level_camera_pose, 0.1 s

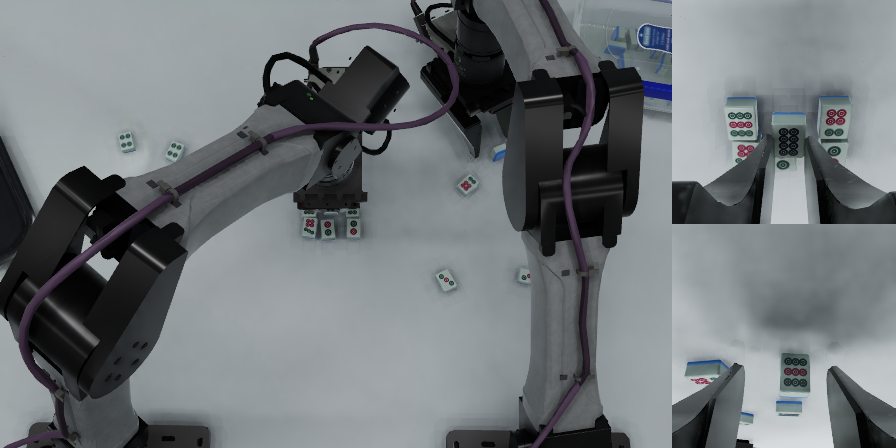R 183 835 392, 8 98 -18, 88 1 47, 44. L -12 825 304, 3 96 27, 100 -2 -2, 16. Camera 860, -1 95 32, 100 1 0
R546709348508598482588501547044 L497706326503596527600498498016

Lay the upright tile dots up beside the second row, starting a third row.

R547710345512596476588500547045 L497706327503596528600497499009
